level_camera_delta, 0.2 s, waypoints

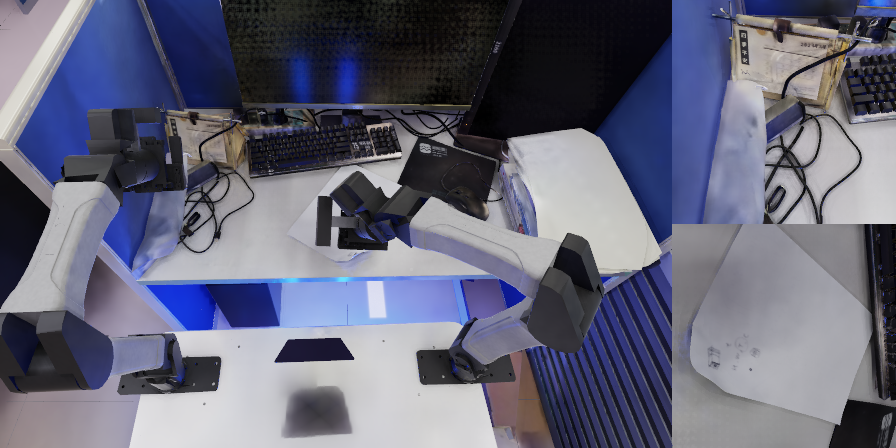R 104 700 461, -14 82 56, 4 -56 83, 54. L -337 633 510, -3 68 73, 100 -1 6, 74. Camera 852, 2 84 55, 100 -2 0

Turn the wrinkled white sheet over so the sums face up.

R498527483494482474499 L500500500
